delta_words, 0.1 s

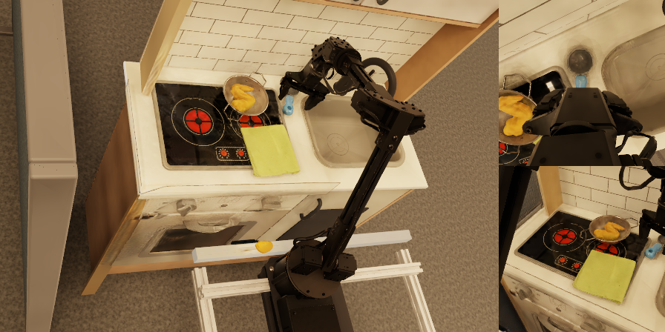R 460 822 697, -1 100 -4, 98 0 -17, 55. Camera 864, 34 80 50, 92 -40 0

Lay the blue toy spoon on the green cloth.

R right 1 up 2 away 3 tipaway 1 open 1
